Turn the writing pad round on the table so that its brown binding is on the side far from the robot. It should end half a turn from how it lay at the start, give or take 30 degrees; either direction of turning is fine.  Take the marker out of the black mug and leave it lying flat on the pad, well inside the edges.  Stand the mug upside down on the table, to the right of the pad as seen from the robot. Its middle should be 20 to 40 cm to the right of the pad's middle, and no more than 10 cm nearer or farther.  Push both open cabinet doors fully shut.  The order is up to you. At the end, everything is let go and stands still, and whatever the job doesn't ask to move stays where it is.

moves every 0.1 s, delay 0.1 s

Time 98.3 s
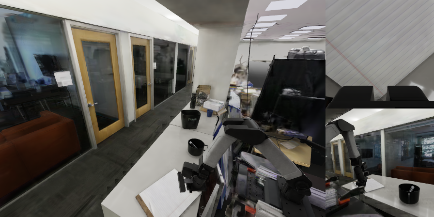C522 R553679375495597525492475596000

R478454485494500507500
R481432494497501508500
R481420508500504512514
R486421519501506513507
R497442528500508511510
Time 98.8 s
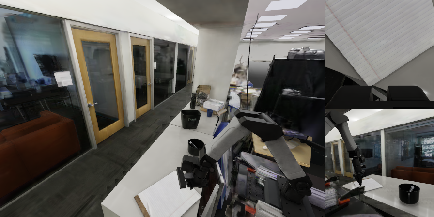C522 R549659373489597519494480598011

R505460536500510509500
R508470537499510508507
R507476525499506506500
R506475525499505507509
R505474528500506508509
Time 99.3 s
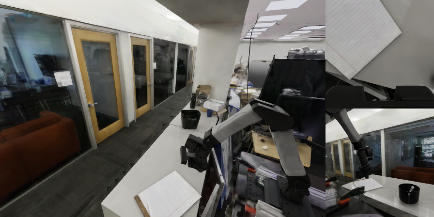C522 R553650387484597521509481598015

R508474535500508509505
R505476529500506507500
R503475530500506508508
R501474532500506509508
R500470540501508511505
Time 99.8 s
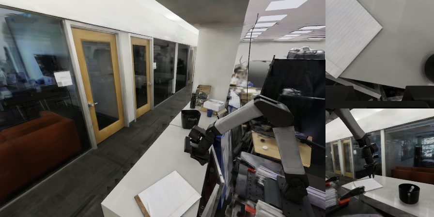C522 R560647398482596519522485596030

R495470536503506511500
R494470537503506511504
R495473539503506512500
R497473546503508513500
R497478538503507510500
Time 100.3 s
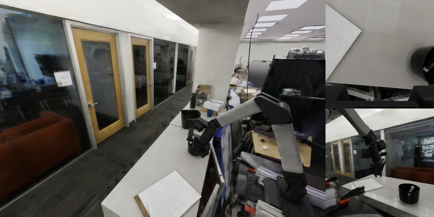C522 R564643413475594521535488593033

R496483538502507510500
R497489540502507510500
R500495546501509510500
R501498536500507508500
R500498536500507508500
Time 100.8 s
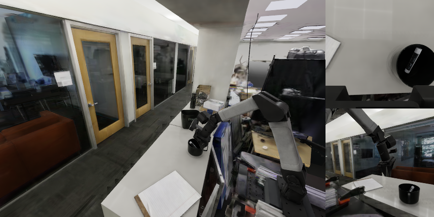C522 R567642428469592526548492588033

R499497539501507509500
R500497545501509510500
R501497538501508508500
R500497532501508508500
R496496528501506507500
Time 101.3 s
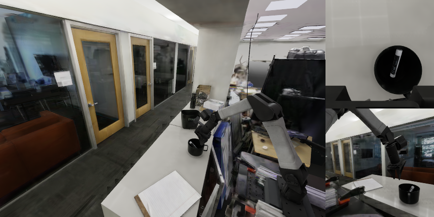C522 R571645440465589528556496583033

R496495527500506507500
R497496525501506506500
R498496521501505505500
R497497518501504505500
R496497518501504505500
